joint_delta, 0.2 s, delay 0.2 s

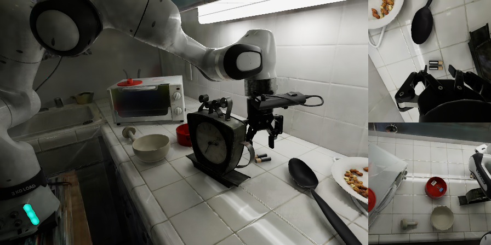R joints -39 40 21 -82 -25 119 -80, 656 -301 44, -5 -14 -99, -95 32 0, 70. Camera 170 -694 381, 45 81 -37, 86 -51 -8

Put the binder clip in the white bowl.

R508367524344558535617459
